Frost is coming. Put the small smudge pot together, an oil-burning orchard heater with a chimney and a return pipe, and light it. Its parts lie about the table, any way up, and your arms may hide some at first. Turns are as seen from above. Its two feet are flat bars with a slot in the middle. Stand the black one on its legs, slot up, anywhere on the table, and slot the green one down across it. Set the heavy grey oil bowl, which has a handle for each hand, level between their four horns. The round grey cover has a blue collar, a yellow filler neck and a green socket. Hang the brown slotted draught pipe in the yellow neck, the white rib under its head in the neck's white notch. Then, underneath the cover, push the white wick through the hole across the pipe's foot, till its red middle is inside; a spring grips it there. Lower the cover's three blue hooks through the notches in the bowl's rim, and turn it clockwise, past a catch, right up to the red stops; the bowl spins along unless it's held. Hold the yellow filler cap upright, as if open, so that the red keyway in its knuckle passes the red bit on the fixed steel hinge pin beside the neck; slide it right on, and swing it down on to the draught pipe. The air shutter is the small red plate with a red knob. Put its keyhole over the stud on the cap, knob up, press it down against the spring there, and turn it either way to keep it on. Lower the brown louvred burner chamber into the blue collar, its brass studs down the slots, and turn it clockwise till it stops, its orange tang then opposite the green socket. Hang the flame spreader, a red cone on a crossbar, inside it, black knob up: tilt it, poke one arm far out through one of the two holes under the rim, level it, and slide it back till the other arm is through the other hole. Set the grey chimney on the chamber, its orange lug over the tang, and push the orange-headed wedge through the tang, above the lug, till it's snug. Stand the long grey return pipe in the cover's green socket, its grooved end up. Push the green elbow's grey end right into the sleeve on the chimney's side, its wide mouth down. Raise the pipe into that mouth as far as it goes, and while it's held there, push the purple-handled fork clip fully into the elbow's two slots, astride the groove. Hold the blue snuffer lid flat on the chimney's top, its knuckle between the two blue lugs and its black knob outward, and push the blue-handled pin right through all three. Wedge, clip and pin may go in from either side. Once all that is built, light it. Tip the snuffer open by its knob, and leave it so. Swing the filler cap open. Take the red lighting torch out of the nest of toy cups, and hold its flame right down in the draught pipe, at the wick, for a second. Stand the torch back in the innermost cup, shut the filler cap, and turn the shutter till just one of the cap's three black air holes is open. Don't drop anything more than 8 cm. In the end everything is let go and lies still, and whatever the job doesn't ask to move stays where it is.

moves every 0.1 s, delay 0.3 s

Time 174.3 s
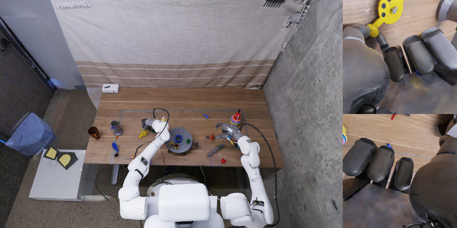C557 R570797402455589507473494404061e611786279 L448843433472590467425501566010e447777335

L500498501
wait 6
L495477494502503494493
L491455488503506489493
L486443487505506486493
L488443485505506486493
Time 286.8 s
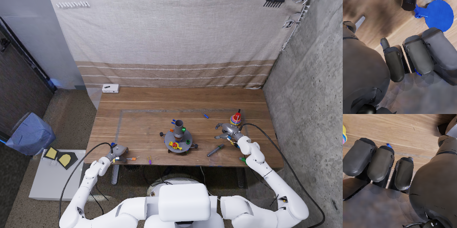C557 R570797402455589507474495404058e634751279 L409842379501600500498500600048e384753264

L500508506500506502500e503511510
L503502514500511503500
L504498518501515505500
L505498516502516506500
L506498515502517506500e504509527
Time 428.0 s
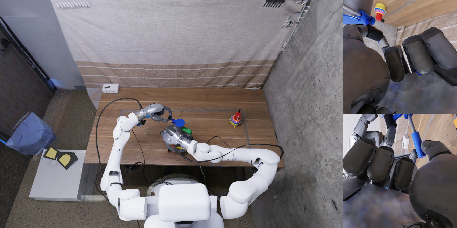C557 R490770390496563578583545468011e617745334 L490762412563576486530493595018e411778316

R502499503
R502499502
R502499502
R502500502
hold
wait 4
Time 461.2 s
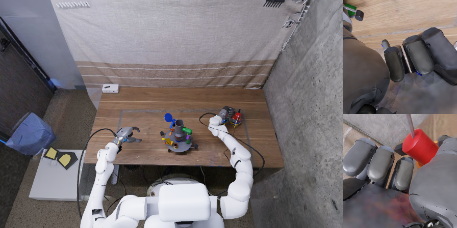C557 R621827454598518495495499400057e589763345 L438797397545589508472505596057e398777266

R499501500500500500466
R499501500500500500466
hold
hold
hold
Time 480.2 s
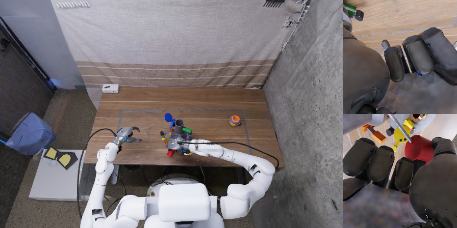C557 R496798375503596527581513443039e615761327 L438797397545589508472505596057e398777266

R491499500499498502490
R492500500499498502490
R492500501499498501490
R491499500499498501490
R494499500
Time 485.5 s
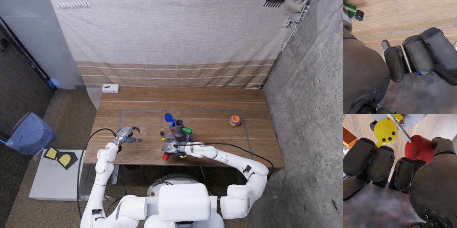C557 R489815376497597525583516447039e610769326 L438797397545589508472505596058e398777266

hold
hold
hold
R501484500
R501469500
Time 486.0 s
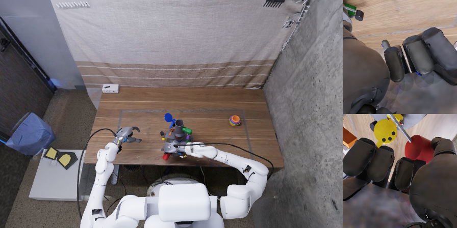C557 R489815376497597525583516447039e610768326 L438797397545589508472505596058e398777266

R499457503
R500457504
R513469497502503498490
R526481490503506495490
R524491487502505496490
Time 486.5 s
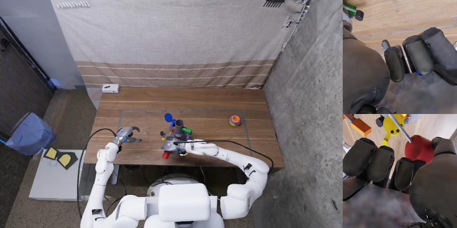C557 R489804375498597523584514447039e611765328 L438797397545589508472505596058e398777266

R523496485502505496490
R529500484502507495490
R532501482502508494490
R521500487501505496490
R521500488501505496490
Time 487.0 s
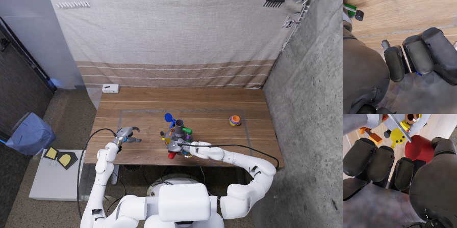C557 R501797371508596527579511439039e617761325 L438797397545589508472505596058e398777266

R529501488502507495490
R533502485502508494490
R522501489501505496490
R522502493501505496490
R531502497502507494490
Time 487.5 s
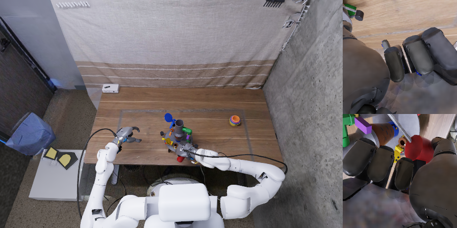C557 R515798365520594528571506430039e624757317 L438797397545589508472505596058e398777266

R536503496502509493490
R523501497501506496490
R523501499500505496490
R531501504502507494490
R537502506503509493490
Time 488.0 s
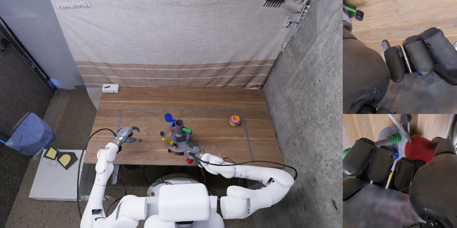C557 R529800363532591527562502422039e630751309 L438797397545589508472505596058e398777266

R524502502501506495490
R524502505501506495490
R529501510502507495490
R536502512502509493490
R524502509501506495490e502496493
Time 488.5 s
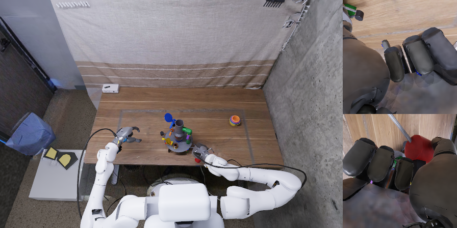C557 R543801364543587525553498415039e633745304 L438797397545589508472505596058e398777266

R522502511501505496490
R528501517502506495490
R534501521502508494490
R523501515502506496490
R521500517502505496490e498507500
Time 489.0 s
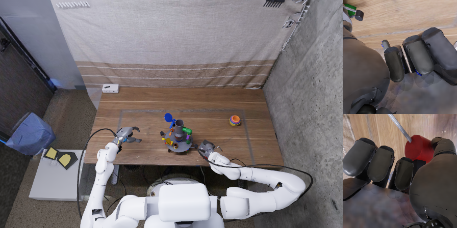C557 R556802370553582521542496410039e635741301 L438797397545589508472505596058e398777266

R525501521501506495490
R530500526502508494490
R520499519502505496490
R518501518501504497490
R523501522501506496490
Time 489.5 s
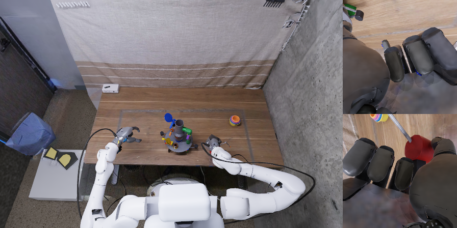C557 R568803380561577517532496405039e634742301 L438797397545589508472505596058e398777266

R528501526502507495490
R519501518501505496490
R519501518501505496490
R521501524501505496490
R526501528501506495490
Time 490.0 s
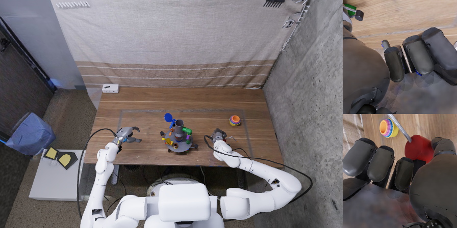C557 R579804390568572513522496402039e633747304 L438797397545589508472505596058e398777266

R519500519501504497490
R517500520501504497490
R519501526501505496490e491514512
R523501530501506496490
R517500520501504497490
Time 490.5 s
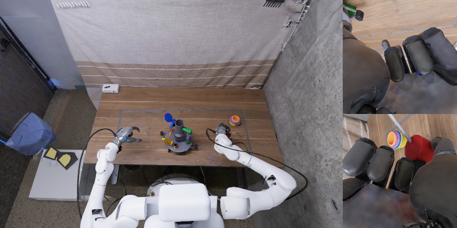C557 R588804401573567508514497401039e630752308 L438797397545589508472505596058e398777266

R516499522501504497490
R517501527501504497490
R521500532501505497490
R515500522500504497490
R515500522500504497490
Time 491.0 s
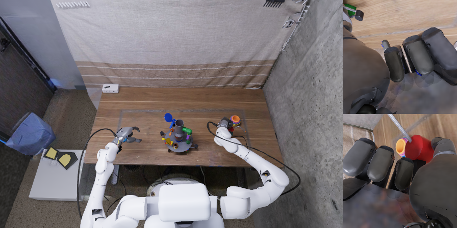C557 R596805413578563504506498400039e626757314 L438797397545589508472505596058e398777266

R517501527501504497490e491498518
R521500531501505496490e490496521
R515499521501503497490
R514500521501503498490
R518501527501504497490
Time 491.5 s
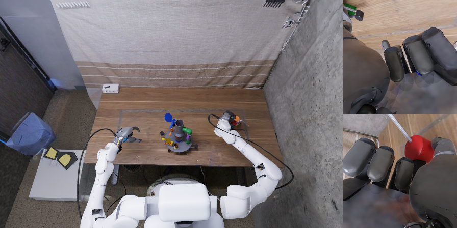C557 R604806427581559499499500400039e620759322 L438797397545589508472505596058e398777266

R521500532501505496490
R515499521500504497490
R515500520500504498490
R517500524501504497490
R518500524501504497490
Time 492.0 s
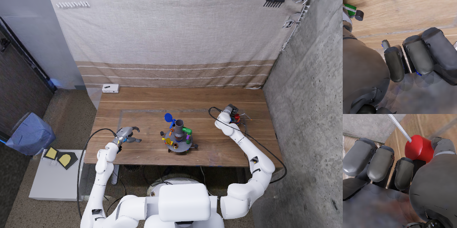C557 R611806440583555495493502400039e614759331 L438797397545589508472505596058e398777266

R515500519500504498490
R511500513500503498490
R507503509
R505508506
R505508504
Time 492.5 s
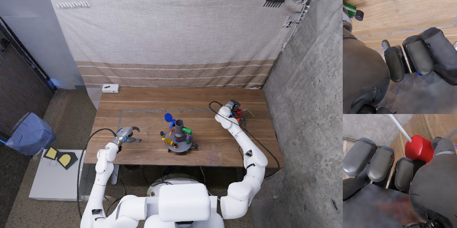C557 R617807450585552490487503401039e606758338 L438797397545589508472505596058e398777266

R504506503500501499490
R503504504
R502505504
R504505504
R504504503500501499490
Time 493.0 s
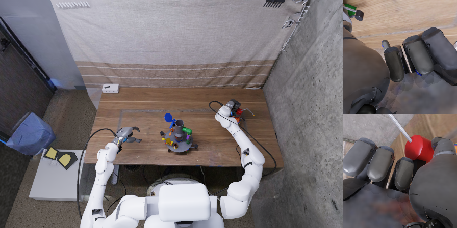C557 R619811453586550489486503401039e603758340 L438797397545589508472505596058e398777266

R502501502
R501499501
R501497501
R501497501
R501498501
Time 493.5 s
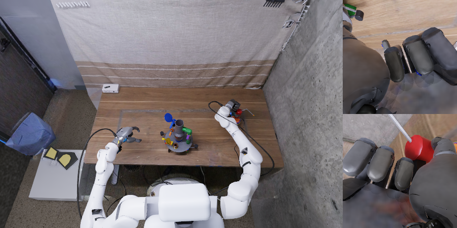C557 R620813454586550489485503401039e601758341 L438797397545589508472505596058e398777266

hold
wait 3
R499501496500501501490
R497503492499503501490
R498507493
R498511498
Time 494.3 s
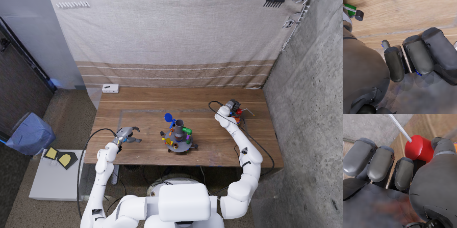C557 R620813454586550488485504401039e601758342 L438797397545589508472505596058e398777266

R499516499
R499519499
R499513498
R498515497
R497519496
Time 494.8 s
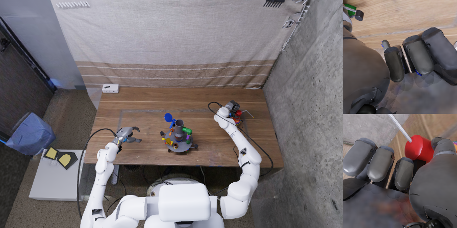C557 R620816453585550486482504402039e600760341 L438797397545589508472505596058e398777266

R496522495
R495523494497499501490
R495525493497499501490
R498517495
R500507499
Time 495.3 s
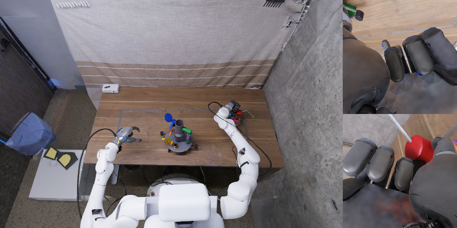C557 R620818454585550487482505402039e598760342 L438797397545589508472505596058e398777266

R499507499
R499506499
R499505499
R499503499499500500527
R499503499499499500527
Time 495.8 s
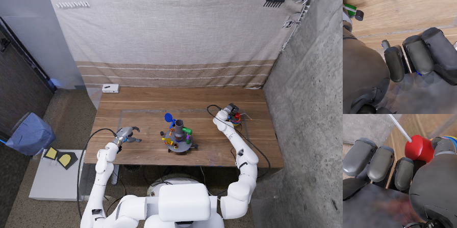C557 R620825452585550486482503402039e597762341 L438797397545589508472505596058e398777266

R499503499499499500520
R499502499500500500505
R500502499
R500502499
hold
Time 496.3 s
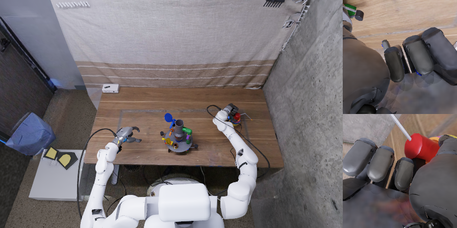C557 R619825452585550487483503402059e597763341 L438797397545589508472505596058e398777266

hold
hold
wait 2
R487492502 L510503499505501494483
R475485505 L521506497510503488483
R468477504501499504500 L525512494510503486485
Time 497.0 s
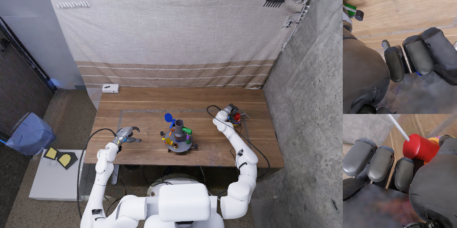C557 R619826452585550486482503402059e597763341 L438797397545589508472505596058e398777265

R471474498502500508500 L523513494509503487492
R483479497502500506500 L516510496506502491500
R487479491503500509500 L516510496506502491500
R487477482503501514500 L520508497508502489500
R491477487503501512500 L517510497506502491500
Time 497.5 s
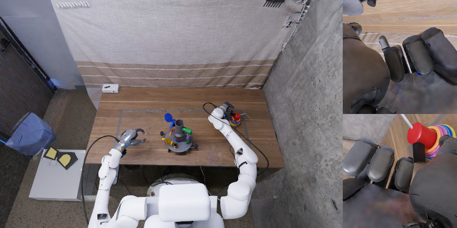C557 R608818452582555487482503402060e597762342 L447798396560577521477492597033e406783261

R488476487504500513500 L518509497507502490500
R485477481504501517500 L521507498510502488500
R492481487504501511500 L516508498506502492500
R491484487504501511500e519492486 L517508498506502491500
R485488479503501517500e523491481 L522505499510502488500
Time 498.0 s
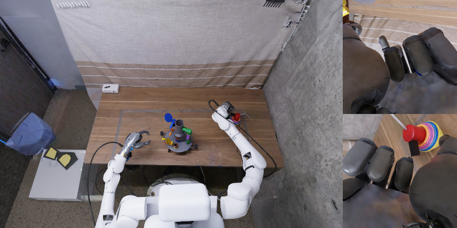C557 R600809443567573488480501402060e607761335 L456801395573562529478481596033e412788260

R485487478505501518500 L528511497511503486500
R483490478505501518500 L528510498511504486500
R484494476505501519500 L517507500506502491500
R485496476505502519500e523491468 L506503503501501497500
R486497476504502518500e522488468
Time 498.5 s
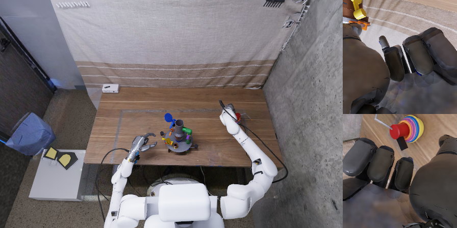C557 R593803434543590491478501402060e617759325 L466804393584541535477469592033e420794266

R484499476504501517500
R484500476505501518500
R485500476505502518500
R487497476504502518500
R486495476504502518500
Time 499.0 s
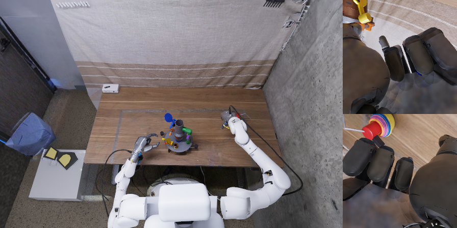C557 R583802422508600497476499403060e627756309 L469806394587536535477467592033e424796271

R489492478505502516500e498519461
R490492481504501513500e493526466
R492492484503501512500
R496493492502501507500
R497495494501500505500
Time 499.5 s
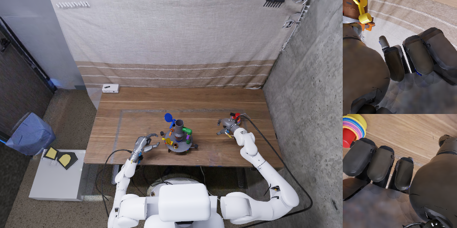C557 R575801410476597503474496404060e631758291 L469806394587536534477467592033e424796271

R494495494502500506500
R495496493502500506500
R495496493501500505500
R496495494501500504500
R495495495501500504500
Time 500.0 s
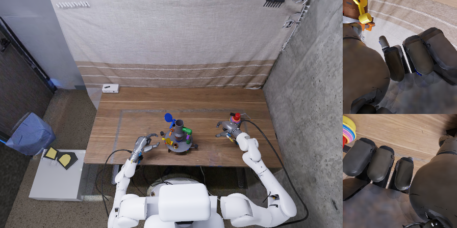C557 R572799405463593506473495404060e628765283 L469806394587536534477467592033e424796271

R495496495501500505500
R496497496501500504500
R499498498
R499498499
R499498500
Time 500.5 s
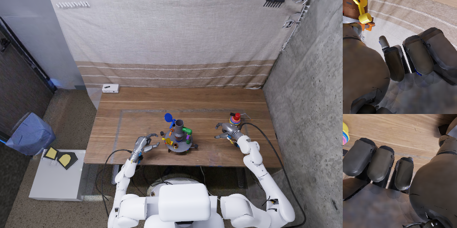C557 R570798402456589507473494404060e627768278 L469806394587536534477467592033e424796271

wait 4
L507503502
L513505504
L515505504
L512504504
L509503504
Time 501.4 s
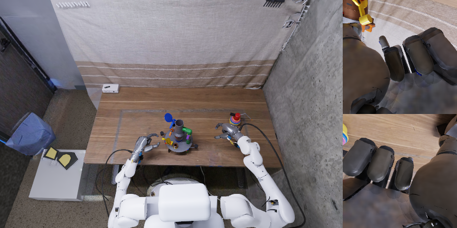C557 R570797402455589507473494404060e627768277 L470806394587536534478467592033e424796271

L505502503500499499500
L505501502500499499494
L506503502500500499494
L507503503
L507503503
